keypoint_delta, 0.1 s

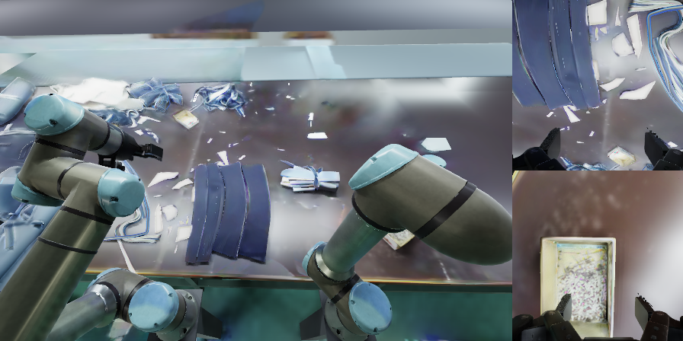R 596 835 434, 6 99 -12, -52 14 84, 70. L -355 481 467, 2 87 50, -100 2 1, 88. Camera 915, -1 76 65, 100 2 0

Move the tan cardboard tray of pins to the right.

R496500500498501505503499497
